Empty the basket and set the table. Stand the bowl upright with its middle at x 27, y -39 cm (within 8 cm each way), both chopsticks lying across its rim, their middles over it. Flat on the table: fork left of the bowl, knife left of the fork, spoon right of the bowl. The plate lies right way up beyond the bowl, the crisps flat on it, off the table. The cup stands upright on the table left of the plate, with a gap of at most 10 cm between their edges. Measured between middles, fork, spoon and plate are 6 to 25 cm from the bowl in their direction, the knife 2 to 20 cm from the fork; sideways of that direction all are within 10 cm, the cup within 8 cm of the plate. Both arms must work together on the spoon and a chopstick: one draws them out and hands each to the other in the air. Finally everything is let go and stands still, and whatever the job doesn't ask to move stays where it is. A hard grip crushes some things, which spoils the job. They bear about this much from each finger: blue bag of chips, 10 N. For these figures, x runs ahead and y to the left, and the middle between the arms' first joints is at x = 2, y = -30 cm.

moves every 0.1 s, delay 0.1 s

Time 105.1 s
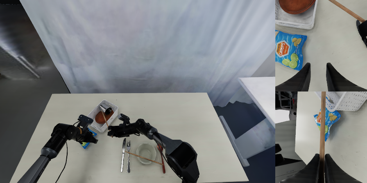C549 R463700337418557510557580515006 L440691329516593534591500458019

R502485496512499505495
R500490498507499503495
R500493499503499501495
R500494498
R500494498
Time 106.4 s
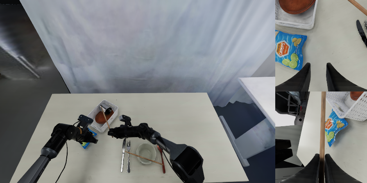C549 R464696336415550518553581525006 L440691329516593534591500458019

hold
hold
hold
R507501496502497498495 L499503508499495497540
R515504494503494495495 L499505517499490494540
R528508490505491490495 L498508526499485490540
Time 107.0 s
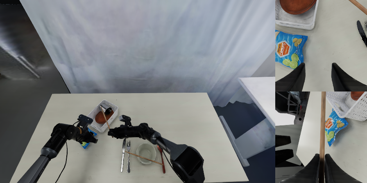C549 R464696335416551517554580527006 L439691330516593534592499460044

R538511488506489487495 L500509532498481487527
R532510490504491489495 L502506527499485489514
R533511490505490489495 L502505528499485489500
R537512489506489488495 L501505530499483488500
R532510490505491489495 L501504526499485489500
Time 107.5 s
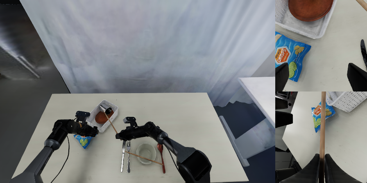C549 R477698332422561510559569542006 L438695340520591537597487479079

R534511489506490489495 L501505528499484489500
R537512488507488488495 L501505531499483488500
R532510490506490490495 L501504527499485489500
R534511490508489489495 L500505528499484489500
R537511488509488489495 L500506531499483488500
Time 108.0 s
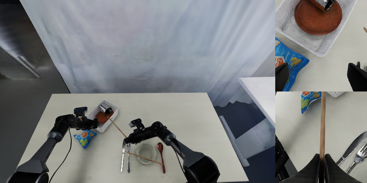C549 R491701328430572505561555557006 L437697351523588540597475499079

R532510490508490491495 L500504527500485489500
R533511489508489491495 L500504528500484489500
R537511489509488490495 L500505531499483488500
R531510490508490491495 L500504527499485489500
R533510490509490491495 L499505528499484488500
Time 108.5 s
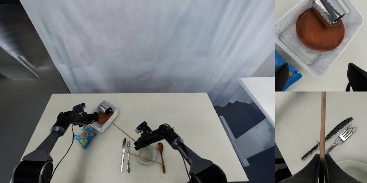C549 R504704324439579505557539572006 L436700361526585545591463519079

R537511488510489491495 L499505531500483488500
R532510490509490492495 L499504527500485490500
R533510489509489492495 L499505529499484489500
R536511489511488492495 L498505531499483488500
R531509490509490493495 L499504527499485489500
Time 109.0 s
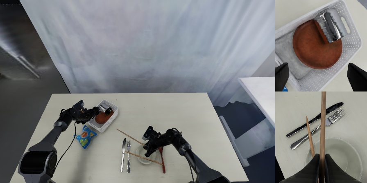C549 R518707321447584509549521585006 L435703372527582550580452536079

R532510489509489493495 L498505528500484489500
R535512488510488493495 L498506531500483488500
R530511489509489494495 L498504527500485489500
R527517487508490495495 L498506530499483488500
R527523486507492496495 L499507534499481486500
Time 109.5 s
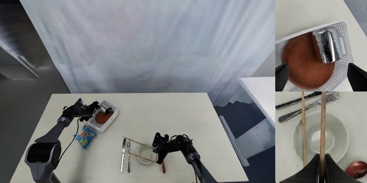C549 R531711317453587514536504593006 L433706382527579555564443551079

R521530487505495497495 L504512532499482487500
R513533490503497499495 L509515526500485489500
R505528496 L512515516500491493500
R502524499 L516513509500496496500
R501520501 L513507505
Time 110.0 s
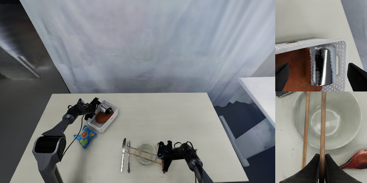C549 R538721312455588516529498596006 L434711392525576560545436563079

R501518501 L508503503
R501513501499502501515 L504501502
R501508500498502501515 L503501502
R501505500498502501510 L504501502
R501504499 L504501502
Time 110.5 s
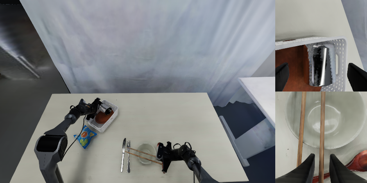C549 R538726313454587516529497596019 L436712392525576560545436562079

R500504499 L503501502
R500504499 L503501502
R500496501 L503501502
R501489503 L504501502
R500476510499503501500 L504501502
R499467515499504500500 L503501502
R500475512499504500500 L503500502
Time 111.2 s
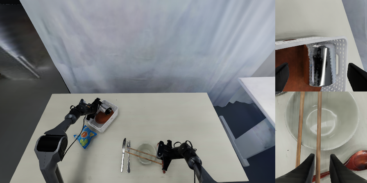C549 R538721315454587517530497595019 L436713392525576560545436563079

R497478517498506500500 L503500502
R494479524499508501500 L503500502
R493479527499510501500 L503500502
R493481528498511501500 L503500502
R494483527497510501500 L502499502
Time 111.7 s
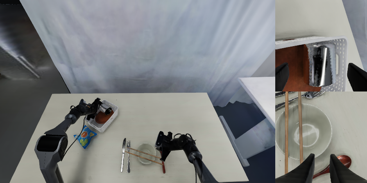C549 R536710324456587523539496592019 L436713392525576560544436563079

R494485525498509501500
R496491517498507501500
R497494514498506500500
R497495513498505500500
R497494513498505500500
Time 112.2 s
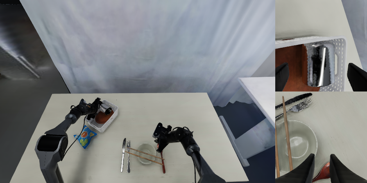C549 R534705333458587526548496588019 L436713393525576560544436563079

R497495511498504501500
R498497510498504501500
R498499506498502500500
R498499506498502500500
R498499507499503500500
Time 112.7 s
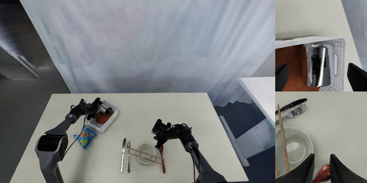C549 R533702336459587527551497586019 L436713393525576560544436563079

R498498509499503500500
R499499508499503500500
R500500506
R500502504
R500502503
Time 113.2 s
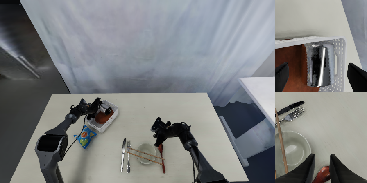C549 R532701337460587528553497584019 L436713393525576560544436563079

R499502503
R499502503
R500502503
R500502503
R500502503
R500503503
R500503503
R500502503
R500502502
R500502502
R498502504496505503540 L503508504
R495502505494509506540 L505515508498501500500
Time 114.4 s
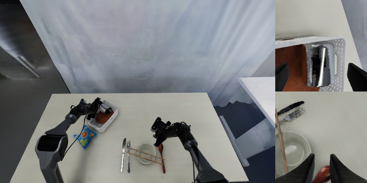C549 R532701338460587528554498584027 L436713393525576560543436563079

R492502506491514510540 L508523513497501501500
R489501507489517512530 L509527516497502501500
R489500508488519514517 L509526515
R489500509487520514505 L508522513
R489500509487520514500 L506517511
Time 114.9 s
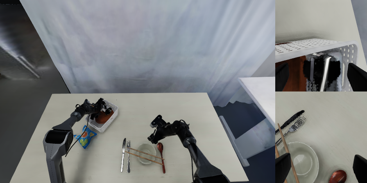C549 R529701339455586525568514572083 L439723399526578557543438565079

R489500509487519514500 L505513511
R490499509487519513500 L502507508
R490499510486519513500 L501503505
R491498510486519513500 L500499502502501501494
R491499510486519514500 L499498502502501501494
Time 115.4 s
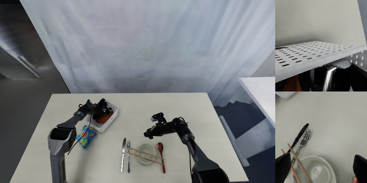C549 R524701341448582523579536549083 L441727401527578556544438566079

R491499510486519514500 L499491500501501501488
R491498511486519513500 L498483499501500501488
R491498511485519513500 L498473496501500501488
R491498511485518513500 L498464495501501502490
R492498511485518513500 L502455492502501501494
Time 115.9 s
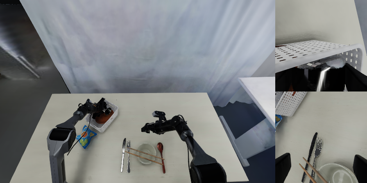C549 R520700344441578522581556520083 L441724401526579556544439566066

R492498511485517513500 L505450489502501501494
R495498509489513509500 L505461491502501501494
R495498509490512509500 L509463489501501500504
R495498510489513510500 L512462486
R496499509490511509500 L511466487500501500500
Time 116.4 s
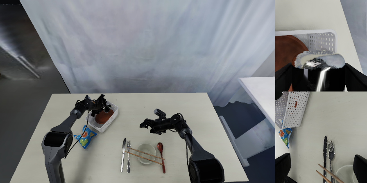C549 R517699346436574521575566494083 L443710397527579555544439566066

R495499510488513510500 L519469485497500495500
R495498511487514511500 L526472483494500491500
R496498509490511509500 L521480486495500493500
R496498509490511509500 L526484485493500490500
R496498510488512509500 L531486483492500487500
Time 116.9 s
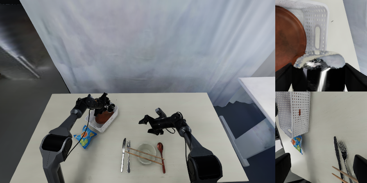C549 R515698349432570521565571473083 L452702392533580549539441570066

R497498510489511508500 L528488485493500488500
R497498510489511509500 L532491483491500487500
R496498511488512510500 L535494482490500486500
R497499510489510509500 L530495485492500488500
R497498510488511510500 L532501484491500487500
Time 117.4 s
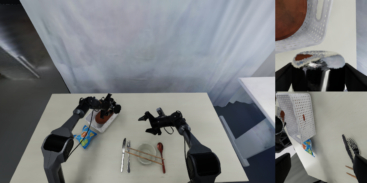C549 R513697351428566521553572454083 L464700386547579540528444578066

R497498511488512510500 L534506482489500486500
R497498510489511509500 L529508483489500488500
R497498511488511510500 L531512480488501487500
R498498512487511510500 L533514479488501486500
R498498511489510509500 L529512481489501488500
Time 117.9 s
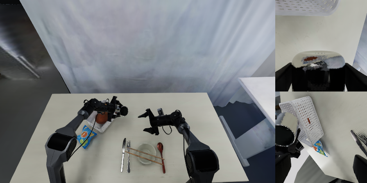C549 R511696354425562522538568438083 L477703381561573531517450585066

R498497511487511510500 L530513481490501488500
R497497512486512512500 L529512482491501488500
R498498511489510510500 L521509486493501492500
R499498512488510510500 L516506489495501494500
R499497513486512511500 L513505491496501494500
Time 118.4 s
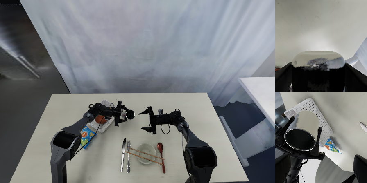C549 R509695357421557523521560423083 L488708376571566522510459591066

R498496515483514513500 L509503492497501496500
R497497515482514514500 L505502494498501497500
R494499515485512512500 L502500495
R492501514488509510500 L501499496
R492502512491507508500 L501500496
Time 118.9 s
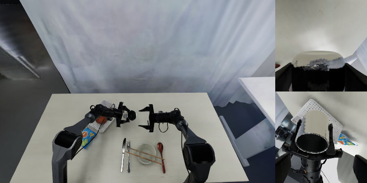C549 R507694361418551525501545411083 L490710375574564521507461592066

R492503510493506506500 L500500496
R492504509496504504500 L500500496
R492505509497503503500 L500500496
R492505508498502502500 L500500496
R493505507 L500500496
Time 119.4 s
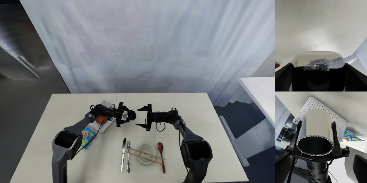C549 R504695363416549525494538408083 L490710375574564521507461592066

R496504506 L500500496
R498503506 L500499497
R500502505 L500498498
R500501505 L500498499
R500502505 L500498500
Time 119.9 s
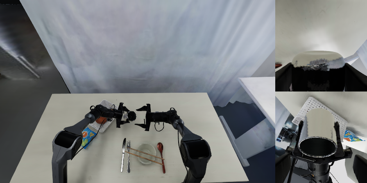C549 R503696363416549525494538408083 L491710374574564520508462592066

R500502505 L500497500
R500502505 L500497500
R500502505 L500497500
R500501505 L500497500
R500501503 L500497500
R500501502 L500498500
L500498500
L500498500
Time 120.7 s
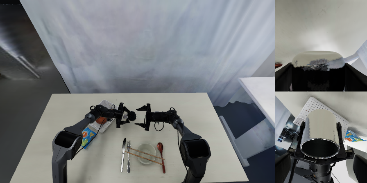C549 R503696364416548526493538408083 L491710374574564520508462592066

R493506505 L500498500
R487510508 L500498500
R489509507 L501498500
R488508506 L501498500
R489507506
R489506507
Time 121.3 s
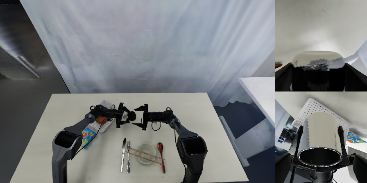C549 R498700366416548526492536407083 L491710374574564520508462592066

R490506506
R492504504
R493503504
R493503503
R493504503
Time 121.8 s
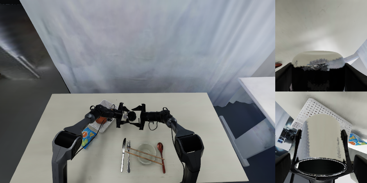C549 R495702368416548526492536407083 L491710374574564520508462592066

R493504503
R495502503
R498501502
R499500501501500500494
R500500500501500500494
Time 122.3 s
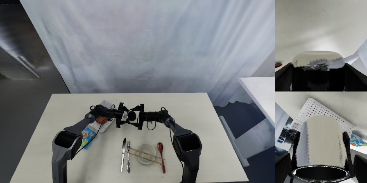C549 R493703369416548526492536407082 L491710374574564520508462592066

R500500500501500500488
R500500500500500500488
R500500500500500500488
R500501500500500500488
R500501499500500500490
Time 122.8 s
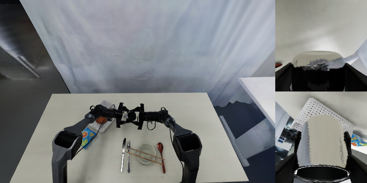C549 R493703369416548526492537407066 L491710374574564520508462592066

R499501499500500500494
R500501499500500500494
R500501499500500500494
R500501499500500500504
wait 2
L500500500500500500520
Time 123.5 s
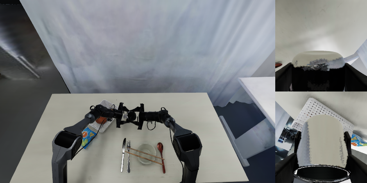C549 R493703369416548526492537407066 L491710374574564520508462592066

L500500500500500500520
L500500500500500501512
L499502500
L499503499
L499504499
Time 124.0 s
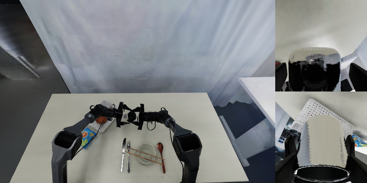C549 R493703369417548527492537407066 L491709374575563521508461592085

L492499497
L485493495
L475487493501502502500
L466485492502503503500
R498503500496500496500 L466492493507508506494
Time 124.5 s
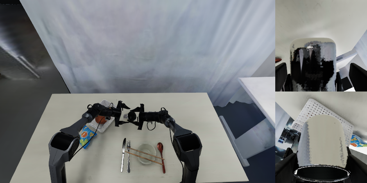C549 R493703369417548527492537407066 L488703373575562521508459591085

R497508501492501492500 L471499493511513509494
R496512502487503487500 L478507494514516511488
R496515504485504483500 L482510495516517512488
R497516505484505482500 L484510498517518511488
R498517505483505482500 L485509500517518511488
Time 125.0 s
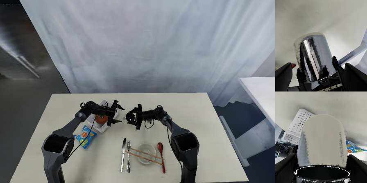C549 R490707368424563519495524403066 L479700371572567519528447580068

R499519505483505482500 L484508500517518511488
R499520503483505482500 L484509500517518511488
R499523502486504484500 L484509500517518511488
R500524502489504487500 L484508501517518511488
R501523503494503492500 L484508501516519511488
